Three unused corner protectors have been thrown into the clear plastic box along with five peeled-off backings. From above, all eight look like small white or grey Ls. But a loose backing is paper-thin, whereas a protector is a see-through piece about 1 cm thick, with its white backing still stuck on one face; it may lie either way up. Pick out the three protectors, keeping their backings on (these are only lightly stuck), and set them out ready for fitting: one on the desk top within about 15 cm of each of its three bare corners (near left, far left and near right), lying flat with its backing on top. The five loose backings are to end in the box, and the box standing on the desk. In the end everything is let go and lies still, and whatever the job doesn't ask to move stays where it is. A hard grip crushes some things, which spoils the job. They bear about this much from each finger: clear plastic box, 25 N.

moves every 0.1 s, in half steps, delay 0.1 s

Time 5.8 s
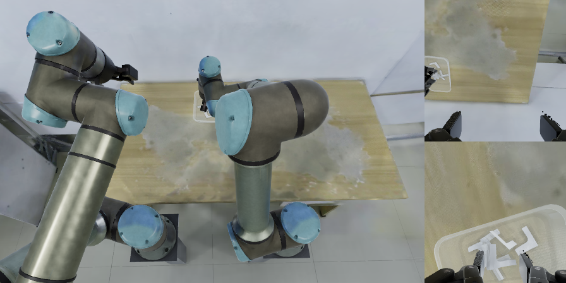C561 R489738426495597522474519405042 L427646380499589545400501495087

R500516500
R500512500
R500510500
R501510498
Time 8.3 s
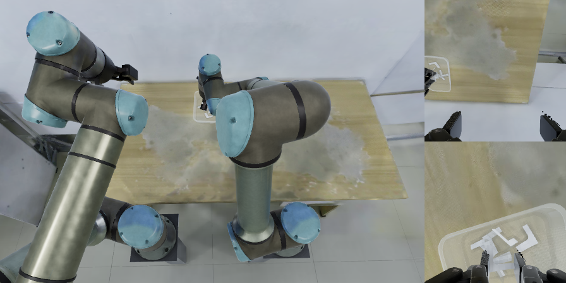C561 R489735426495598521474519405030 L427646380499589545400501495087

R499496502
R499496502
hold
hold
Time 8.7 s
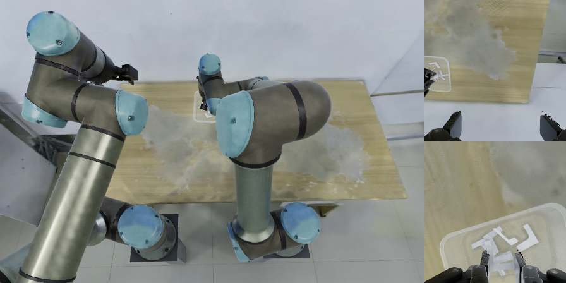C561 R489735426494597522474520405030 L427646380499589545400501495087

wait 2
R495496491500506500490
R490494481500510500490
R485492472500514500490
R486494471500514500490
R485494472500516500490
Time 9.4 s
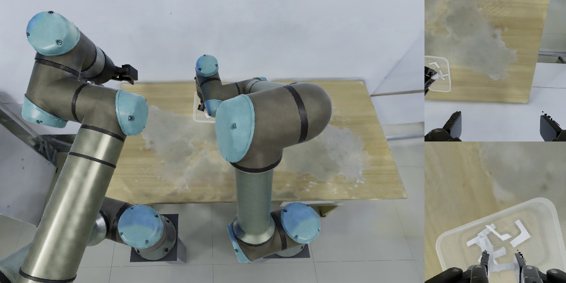C561 R487733423496597522468520407030 L427646380499589545400501495087

R486496475500514500490
R491498484500510500490
R491498484500508500490
R492496482498508499490
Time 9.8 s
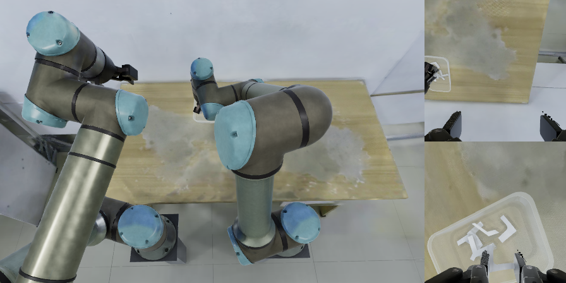C561 R485732420497597523461520410030 L427646380499589545400501495087

R491496479498508499490
R493500484500508500490
R493504486500508500490
R495508491
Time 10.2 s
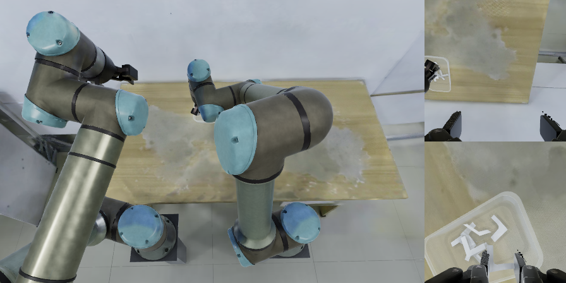C561 R484732417499597523456520412030 L427646380499589545400501495087

R498508495
R501508498500500500514
R501506498500500500510
R501504498500500500510
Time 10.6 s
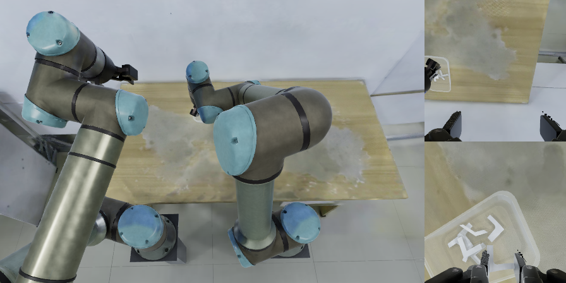C561 R483732416499597523455520413030 L427646380499589545400501495087

hold
hold
hold
hold
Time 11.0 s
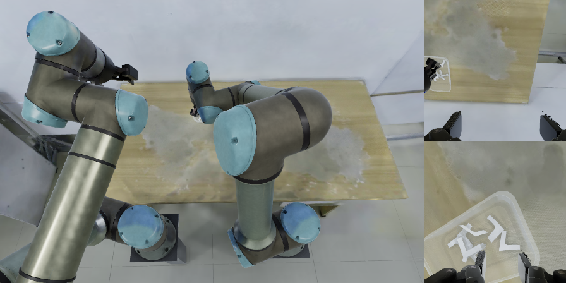C561 R483732416499597523455520413039 L427646380499589545400501495087

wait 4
R500506500
R500510500
R500512500
R500508500
R500496500500500500516
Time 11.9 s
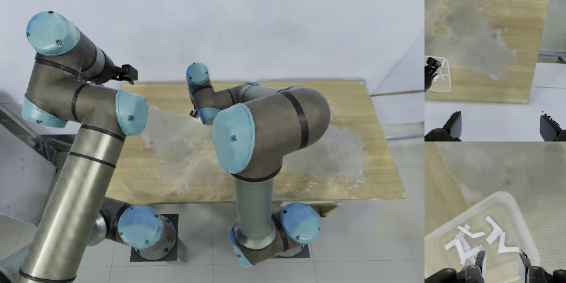C561 R483734416499597523455520413039 L427646380499589545400501495087

R500484500500500500516
R500476500500500500515
R499472502
R499482502
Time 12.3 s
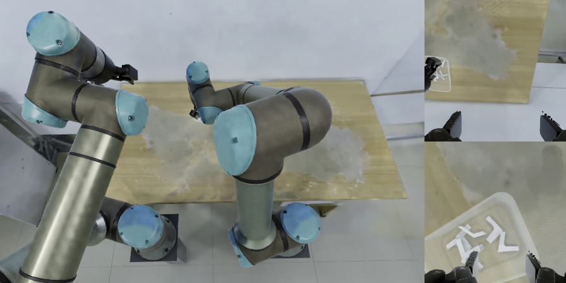C561 R483732416499597522455520413056 L427646380499589545400501495087

R499490502
R499496502
R499496502
hold
hold
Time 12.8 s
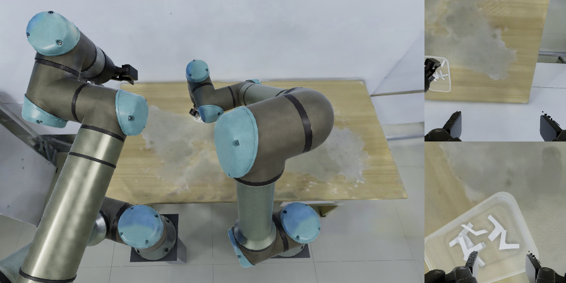C561 R483731416499597523455520413056 L427646380499589545400501495087

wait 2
R499500502499498502500
R501504507495490502500
R505508515492480503500
R507512520488470504500
R509514525486462507500
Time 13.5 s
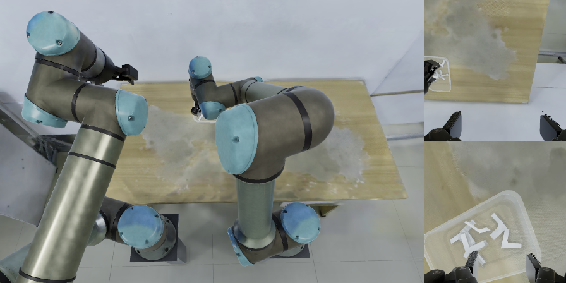C561 R484731418496598519462516409056 L427646380499589545400501495087

R510514528485458509500
R513512531488456513500
R514510529490458515500
R514506529491462516500
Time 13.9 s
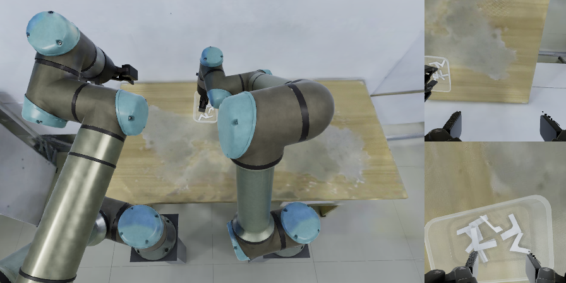C561 R485733422487599510483508402056 L427646380499589545400501495087

R511506526494468515500
R509504521497474512500
R507504514499484508500
R504502506499492504500
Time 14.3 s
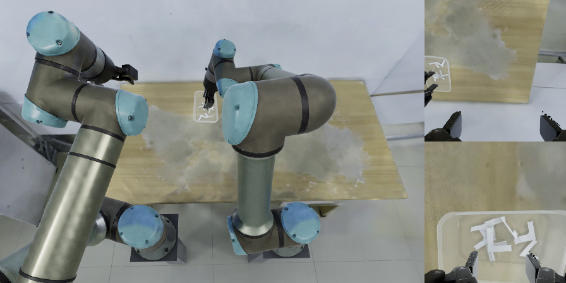C561 R487733427476597502506504400056 L427646380499589545400501495087

hold
hold
hold
hold
